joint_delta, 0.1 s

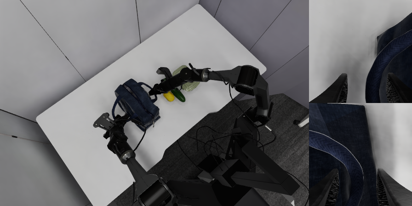R joints 22 123 -80 70 26 -14, 423 25 90, 34 66 -67, -13 -68 -73, 35. L joints -1 95 -59 -29 25 16, 418 263 143, 55 -20 -81, 4 -96 27, 36. Camera 140 257 1138, 22 -18 -96, -64 -77 0

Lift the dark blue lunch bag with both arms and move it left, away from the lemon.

R505515484498497506495 L494518495477486527494
